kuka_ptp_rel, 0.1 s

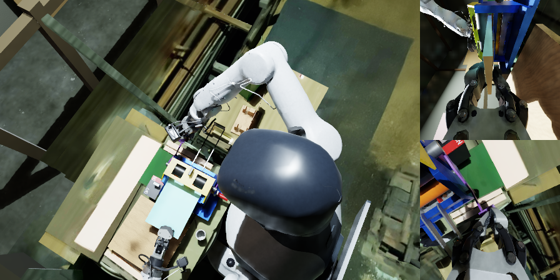R joints -145 66 104 -97 12 -13 -6, 457 -153 151, 28 51 -82, 88 -47 1, 0. L joints 85 -49 -68 -71 134 34 77, 301 201 143, 19 -98 0, 0 0 -100, 13. Camera 150 125 1337, 15 -27 -95, -87 -50 0

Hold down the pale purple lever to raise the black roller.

R: PTP_REL {A1 0.06, A2 -0.01, A3 0.00, A4 -0.02, A5 0.01, A6 -0.02, A7 0.02}
L: PTP_REL {A1 -0.71, A2 0.67, A3 2.47, A4 -1.00, A5 0.09, A6 0.34, A7 -2.43}
L: GRIP(0.0)
